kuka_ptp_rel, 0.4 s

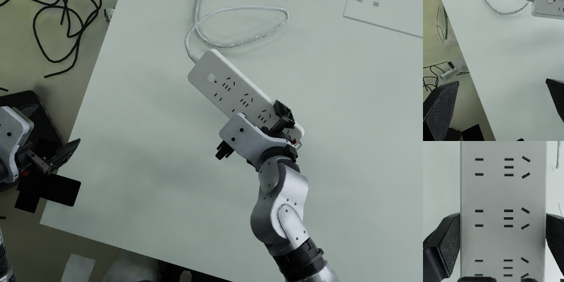R joints -33 -15 36 -4 -31 53 30, 347 -34 85, 67 28 -68, 73 -40 56, 69. L joints 5 27 43 -28 4 50 -72, 233 272 154, 75 -33 -57, -38 -92 3, 82. Camera 140 -5 915, 18 5 -98, 29 -96 0

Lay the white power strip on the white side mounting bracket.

R: PTP_REL {A1 3.05, A2 7.03, A3 5.94, A4 3.34, A5 -8.07, A6 0.40, A7 -15.90}
R: GRIP(28.2)
